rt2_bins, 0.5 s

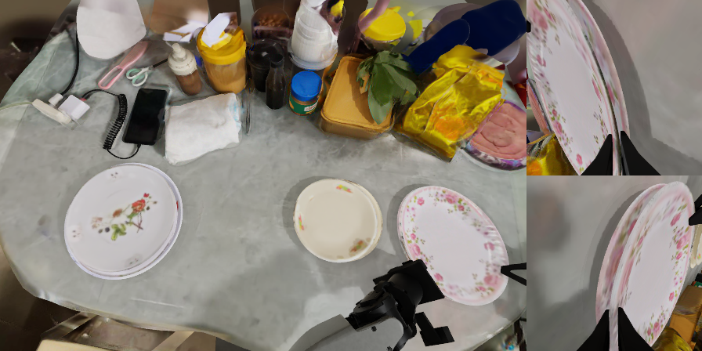R 391 -425 34, 24 71 -66, 20 63 75, 7. L 387 -242 31, 37 -66 -66, -31 58 -75, 7. Camera 376 74 640, 33 2 -94, 2 -100 -1

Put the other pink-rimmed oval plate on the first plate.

0 129 128 129 128 128 128 255 127 127 128 126 128 127 255
